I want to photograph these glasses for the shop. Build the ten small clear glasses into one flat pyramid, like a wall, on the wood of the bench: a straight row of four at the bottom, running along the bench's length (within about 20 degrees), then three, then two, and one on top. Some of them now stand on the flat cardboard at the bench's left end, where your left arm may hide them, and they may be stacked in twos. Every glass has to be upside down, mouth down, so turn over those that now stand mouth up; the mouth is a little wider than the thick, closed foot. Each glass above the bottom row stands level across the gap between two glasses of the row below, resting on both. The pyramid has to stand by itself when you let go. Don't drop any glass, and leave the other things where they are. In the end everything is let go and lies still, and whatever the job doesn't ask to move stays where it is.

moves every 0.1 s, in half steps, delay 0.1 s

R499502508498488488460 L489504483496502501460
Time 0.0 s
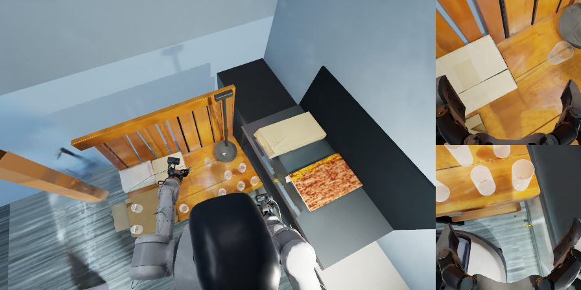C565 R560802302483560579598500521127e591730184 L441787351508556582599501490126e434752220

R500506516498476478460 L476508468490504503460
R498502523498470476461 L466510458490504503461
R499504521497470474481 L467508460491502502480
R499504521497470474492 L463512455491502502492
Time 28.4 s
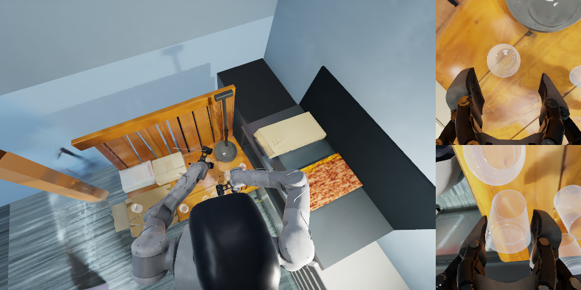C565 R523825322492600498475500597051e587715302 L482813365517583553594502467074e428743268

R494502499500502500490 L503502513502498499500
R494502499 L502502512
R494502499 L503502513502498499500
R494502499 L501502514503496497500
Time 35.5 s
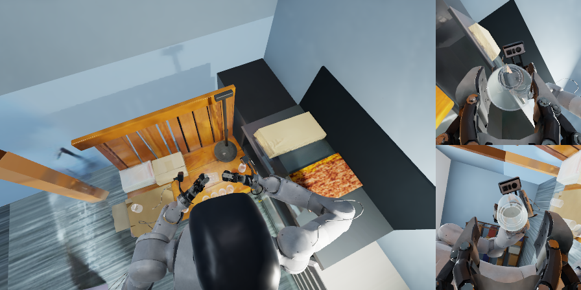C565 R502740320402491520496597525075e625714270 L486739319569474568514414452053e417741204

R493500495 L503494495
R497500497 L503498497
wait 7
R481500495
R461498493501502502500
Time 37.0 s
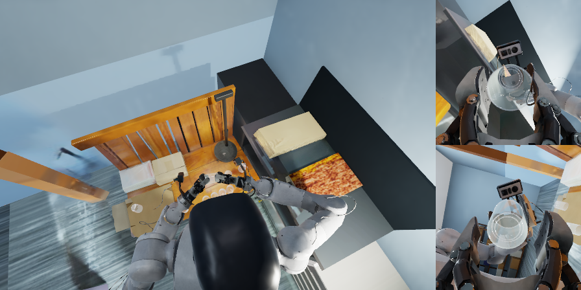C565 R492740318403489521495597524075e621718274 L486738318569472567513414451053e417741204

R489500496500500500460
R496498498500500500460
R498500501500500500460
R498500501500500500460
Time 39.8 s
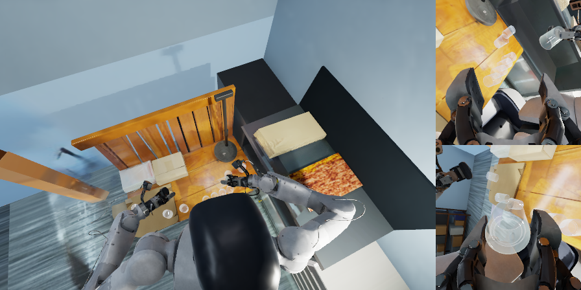C565 R505767319411543516545577546051e624712272 L435765305571532563562430465075e390711196

R504528499508496481490 L443536487494502521500
R504530499509496480490 L432540486493502524500
R502516499505496488490e496510501 L451528491496500517500
R500520497505496488490e494512502 L451528491496500517500
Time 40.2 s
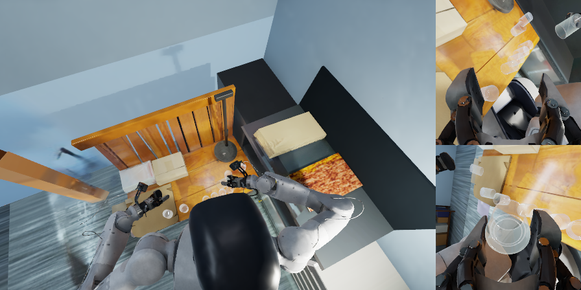C565 R506773319417553516553568550051e623713273 L425772302567543561571438466075e388708196

R504528502507498484490 L443534487494500521500
R504530499508496481490 L432540486492500525500
R502520499507498486490 L451528491494500515500
R500518500507498486490 L452526492494500515500
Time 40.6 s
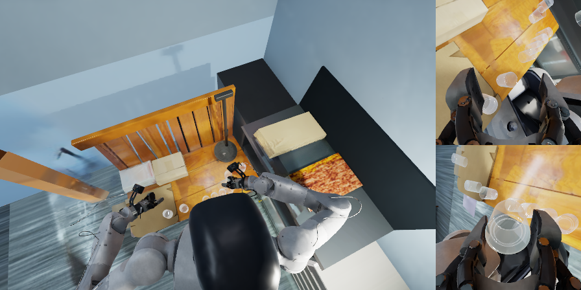C565 R507779319424562517560559554051e622714275 L415778300561554558578446468075e387707196

R502526499507496484490 L441534488494502521500
R502530499508496481490 L433538488493500524500
R502522499504498486490 L452526492496500517500
R500520500505496488490 L452526492496500517500
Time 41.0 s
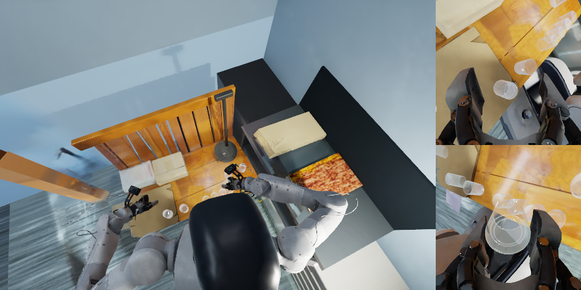C565 R508785318431570519566549558051e620715277 L405785297554564555584456469075e386706197

R504528502509496482490 L441534491495500522500
R503532500509496480490 L431538489493500524500
R502522499504498486490 L454524494496500514500
R501522502504498486490e486514509 L455526493494500515500
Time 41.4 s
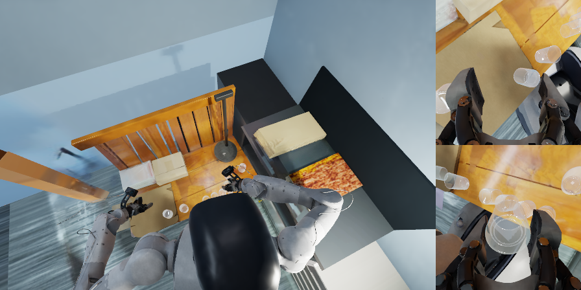C565 R509790318440577521569538561051e617716281 L395792295545573552589466470075e386706198

R505528503509498482490e482516512 L444536489494500521500
R502532499508496481490 L436540488493500524500
R500522497504496486490 L457526491496500517500
R501522502507498486490 L455526493497500515500
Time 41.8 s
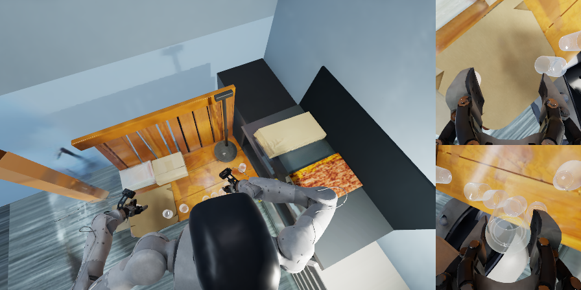C565 R510796318449583523572526564051e613718284 L385799292535580548593478470075e385706200

R504528505509498482490 L446536490495500519500
R502528499506496482490 L444538489492500519500e490498519
R501522502506496485490 L458528493494500515500e490498516
R501520502505498488490 L464524494496500514500
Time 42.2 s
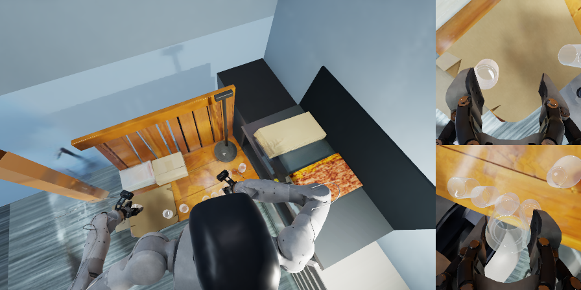C565 R510801318459587526573515566051e609719287 L376805290525586545595488470075e384707202

R501520502504498489490 L471522496496500514500
R501516502505498491490 L475518497497500513500
R501512504504498492490 L482514500498500510500
R501510502502498493490 L483512498498500507500
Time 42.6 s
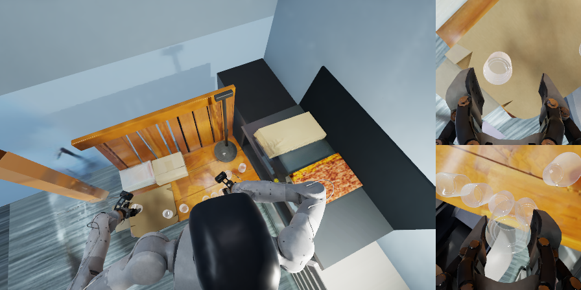C565 R511805318465589528573507568051e605720290 L371809289518589543595496470075e383708204

R501508504503500495490e492512499 L486510499498500507500
R500506503503500495490e495512497 L486508499498500507500
R498506501 L489506499
R498506501503500497490 L487506500498500504500
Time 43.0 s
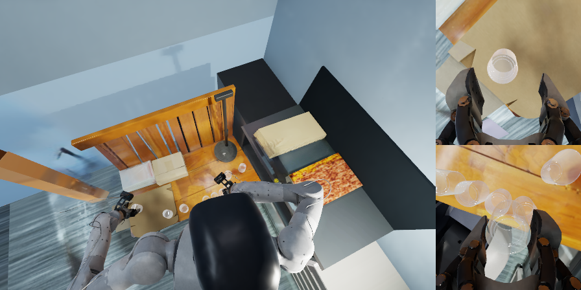C565 R511807318469590530573503568051e603722290 L369811289515590542595499469075e383708205

R501506504503500497490 L486508499499500506500
R500504500500498497490 L490504500
L494502499
L496500501
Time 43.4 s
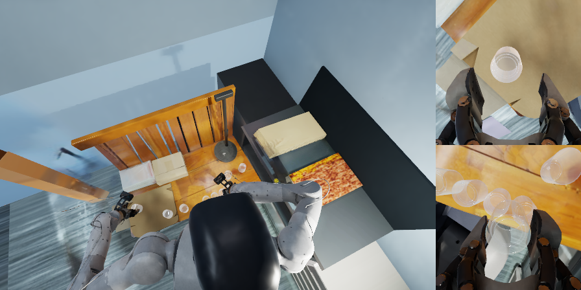C565 R511808318470591530573501568051e603722291 L368812288513590541595501469075e383709205

R498500504 L496500501
R498500504 L496500501
L496500501
hold
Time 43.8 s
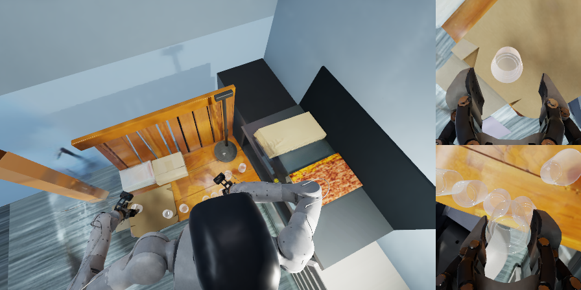C565 R511808318471591530573501568051e602722291 L367812289513590541595501469075e383709206

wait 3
R498508504 L497522503
R497518505 L496544508498498501500
R500524503 L500554510
R500520500 L502546512
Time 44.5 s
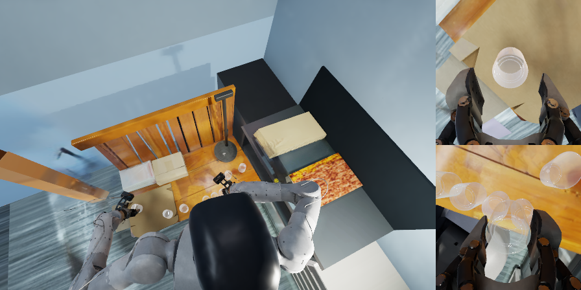C565 R511810319470590531573501569051e601723291 L366818289511591541595502470075e384712208

R502514499 L504530507
R500508497 L505522506
R500508497 L502520506
R500506497502500499526 L503514503500500500460
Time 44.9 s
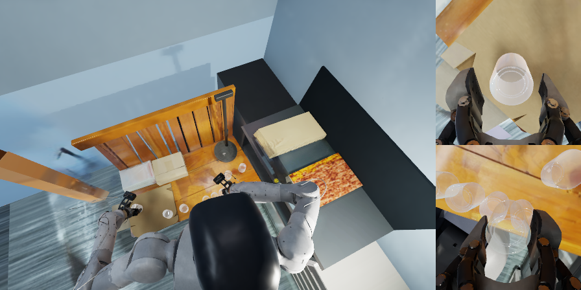C565 R511812319470591530573501569051e601724291 L366824291511591541595502470075e385717211

R500502497502500499526 L501506502500500500460
R500500497500500500522 L501502502500500500460
R500500497498500501505e504508492 L501500502500500500460
R502482496e511502491 L502480499500502500460
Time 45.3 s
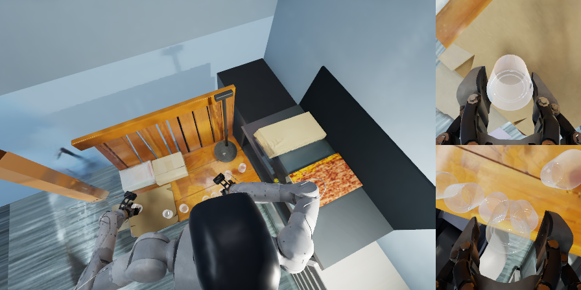C565 R511813319471590531573500569075e601724291 L367825291511591541595502470051e386718212

R505464493 L502460499500502500460
R500470497 L497468503
R500488500 L498488504
hold
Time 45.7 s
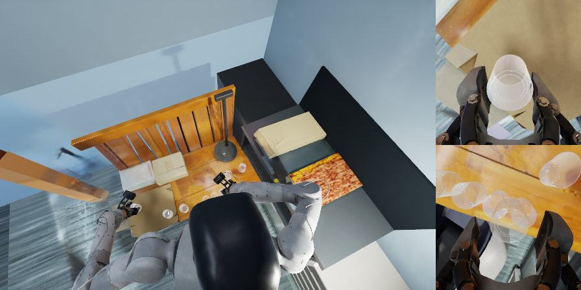C565 R511808319470590531573500569075e603723290 L367821291511591541595502469051e384715210

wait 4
R503488500499496498500 L518474503502508499490
R505476503500492497500 L536452506500516500490
R502476509502492499500 L533456506500514500490
R502480506499494498500 L545470507500512500490
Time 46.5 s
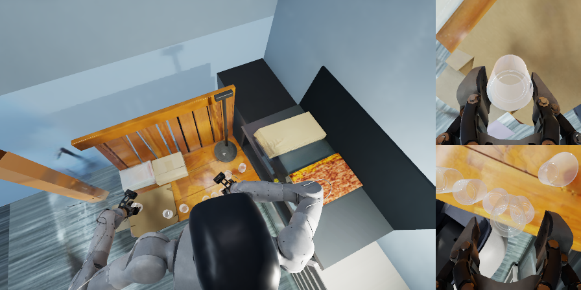C565 R512805319470591529571500571075e603722291 L371815292514591540593502463051e383711208

R503480503499494498500 L558476507500514500490
R502474506500492497500 L571472511502516499490
R502482506 L546480506500510500490
R502486512500496500500 L549484506500512500490
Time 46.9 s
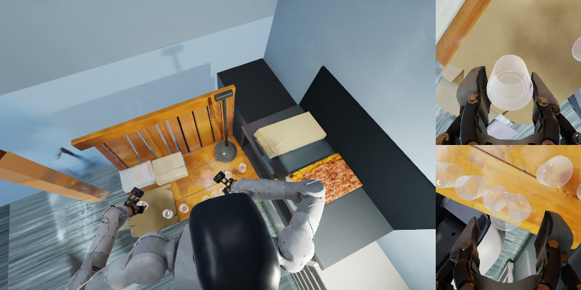C565 R512802319471592527567500574075e604719292 L382810293518591538589502455051e382708207

R503486513499494498500 L560484510500514500490
R505484519500494497500 L574484512502516499490
R503488516 L552492507500510500490
R504490517500496500500 L552492507500512500490
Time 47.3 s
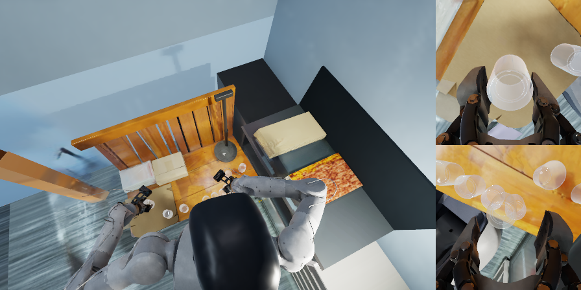C565 R513799321471592525564499577075e605716292 L393807295521591537585502448051e382707207

R505490522499492498500 L564490509500514500490
R507490528500494497500 L577490512499516498490e505518506
R504492520e502502499 L553494508500512500490e505516503
R502494519500496500500e500504497 L554494510502510499490
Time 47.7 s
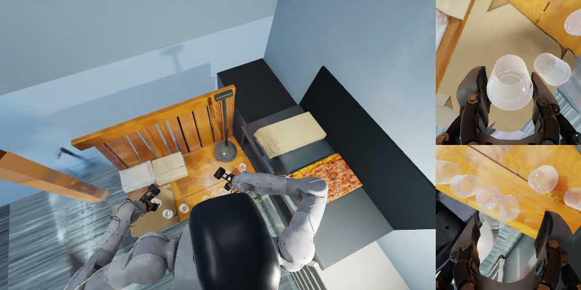C565 R514797325471593523561499579075e605715293 L405806297524591535580502440051e382709208

R504496520499494498500 L564494509500512500490
R507494525499494498500 L579492511500516497490
R502494519 L556496508502512499490
R504502520500496497500 L553498508502512499490
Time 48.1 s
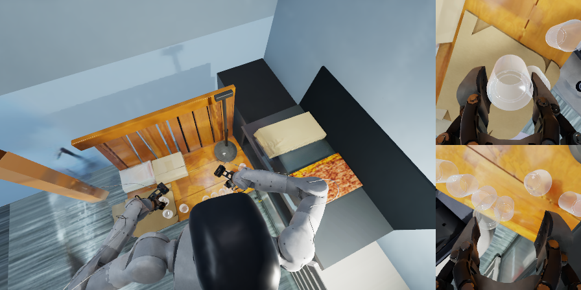C565 R515796328470593521557500582075e604714293 L417804299527591533575502434051e383713211

R503508523500494497500 L566498508500514500490
R503510526500494497500 L579494511499516498490
R502508519 L556494508500510497490
R502506519499494498500 L554496510502510499490
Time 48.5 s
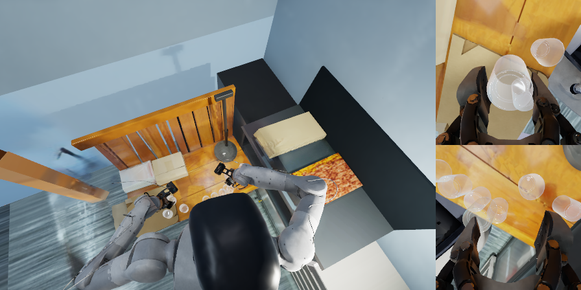C565 R516798332471594520554499584075e603714295 L429804300529591530569501428051e384718214

R504508520499492498500 L564500509500514500490
R506510526500494497500 L581496511502516499490
R501508517 L556496508502512499490
R501510517499496498500 L556498508500512497490
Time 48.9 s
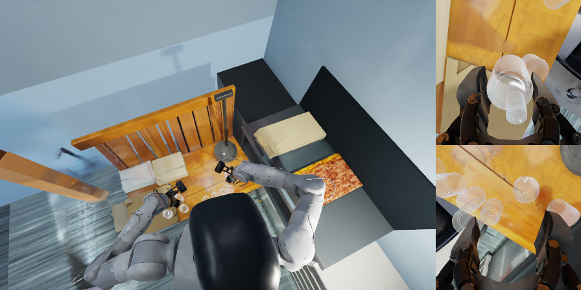C565 R516799336472594518551499586075e601714296 L441803302532591528563502422051e388724218

R501514517499492498500 L563500511500514500490
R502518522499494498500 L579500511500514500490
R501512514 L556498508502510499490
R500514513500496497500 L556498508500512497490
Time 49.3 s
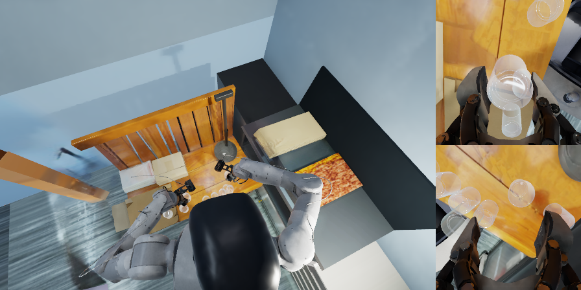C565 R517802339472595516547499588075e599714297 L453803304534591525556502417051e392731223

R500520513500492497500 L564502509500514500490
R500522516499492498500 L579500511502516499490
R502516512 L555500507499512498490
R500516510499496498500 L553502508500512500490
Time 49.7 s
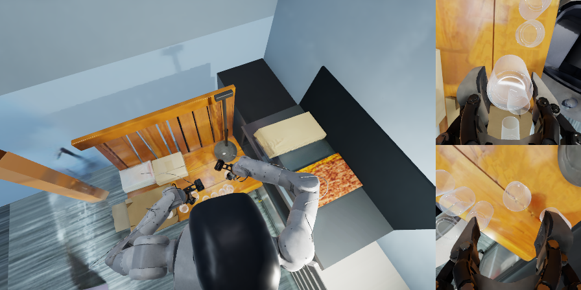C565 R517805341472595514543499590075e597715298 L465803305536591522549502413051e398737229

R500520510499494498500 L563504511500514500490
R500522513500492497500 L579502508500516497490
R500516510 L552502507500510500490
R499516506499496498500e489516499 L552504507500510500490
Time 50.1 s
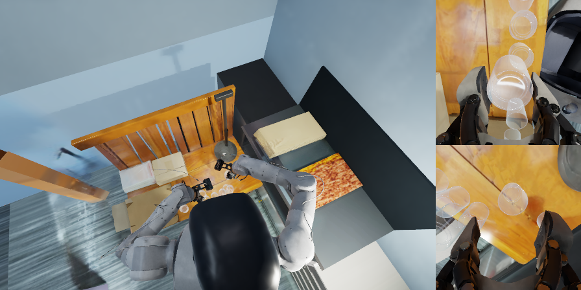C565 R517808344473595512539499592075e594716299 L477804307538591519541502409051e405742235

R498520504499494498500e486518499 L560506510500512500490
R497520503499494498500 L566506508500514500490
R497516505 L555506507500512500490
R499516506499496498500 L543506506500510500490
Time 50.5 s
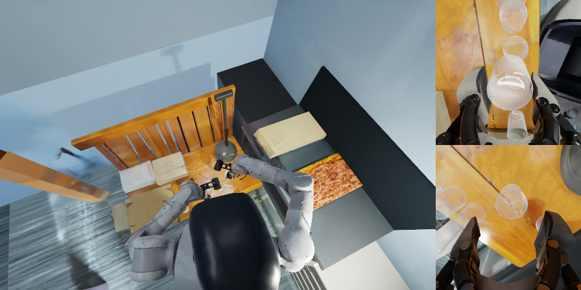C565 R517812344474596511536500593075e592718299 L488805309539591516534502406051e412746241

R500516503 L532508505500510500490
R500512503499496498500 L525508503500508500490
R498510501 L523506502500506500490
R500508503 L520504502500506500490
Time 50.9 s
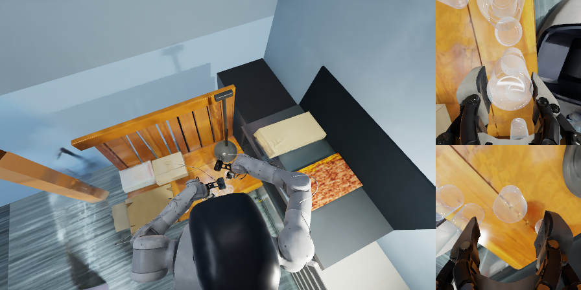C565 R517814345474596509534500594075e590719300 L494806310540591513529501404051e416747244

R498508501502498499500 L515504503
R498506501 L513504503501504502490
R498506501500496500500 L513504500500506500490e500496516
R501506502 L513504500e498496517
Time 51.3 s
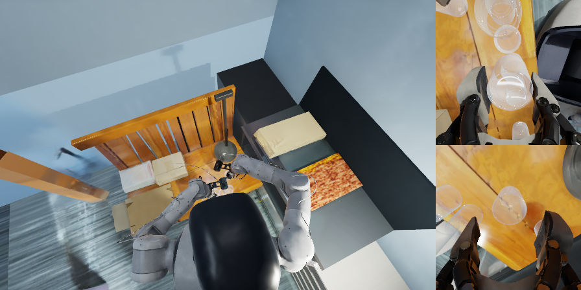C565 R516815345475596509532500595075e589719300 L497806310541591512526502403051e418748246

R501506502 L510504502500504500490
R497506500 L507502499
L506500498
L503500497
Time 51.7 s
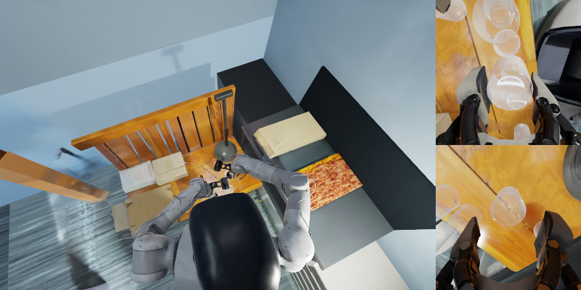C565 R516816346474596509532500595075e589720300 L498807311541591512524501403051e418747248

L504500499
L504500499
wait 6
R498520501 L508512501
R496540501499500498500 L515522503
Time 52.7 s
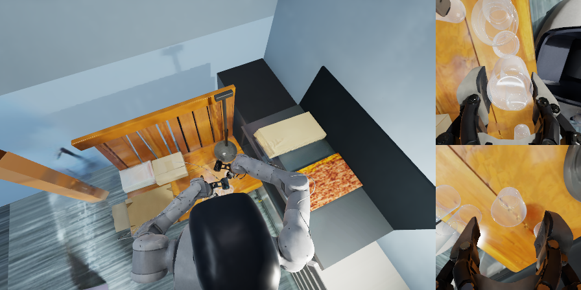C565 R516817346474596509531500595075e588720300 L499807311541590511524501403051e418747249

R496550498 L513524503
R494546499 L507520502
R500530500 L501514502
R500520500 L500510500
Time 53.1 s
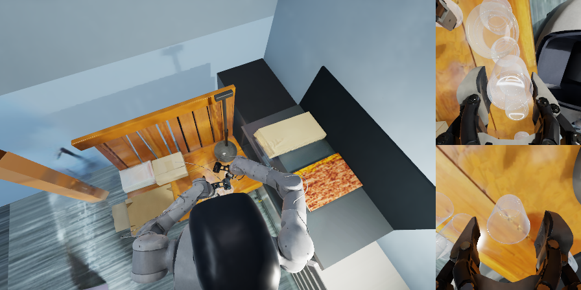C565 R515825346475596508531500595075e583724300 L501811311541590511524501403051e421748249

R498518501 L498508501
R499514498500500500460 L498504501501500502525
R502506499500500500460 L498502501501500502525
R501500502500500500460 L498502501500500500522
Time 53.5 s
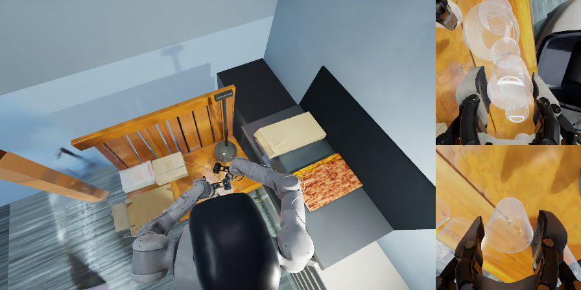C565 R515828346475596508531500595058e581725299 L501812311541590511524502403061e421748249

R501500502500500500460 L498500501500500500505
R500480500500500500460 L494480499
R500460500500500500460 L492462499
R498466504 L493472504
